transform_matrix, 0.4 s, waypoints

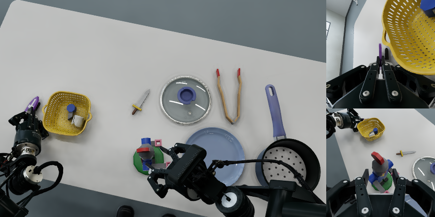R 297 7 203, 32 65 -69, 88 -48 -4, 52. L 387 440 29, 79 38 -48, -19 -60 -78, 6. Camera 205 -28 992, 27 5 -96, 19 -98 0
right matrix: 0.354 0.877 0.324 0.297 0.592 -0.478 0.649 0.007 0.724 -0.038 -0.688 0.203; gripper: 0.052
left matrix: 0.582 -0.186 0.792 0.387 -0.704 -0.602 0.376 0.440 0.406 -0.776 -0.482 0.029; gripper: 0.006

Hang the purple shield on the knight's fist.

right matrix: 0.354 0.877 0.324 0.297 0.591 -0.478 0.649 0.007 0.725 -0.038 -0.688 0.203; gripper: 0.053
left matrix: 0.543 -0.190 0.818 0.390 -0.714 -0.617 0.331 0.427 0.442 -0.764 -0.470 0.081; gripper: 0.000
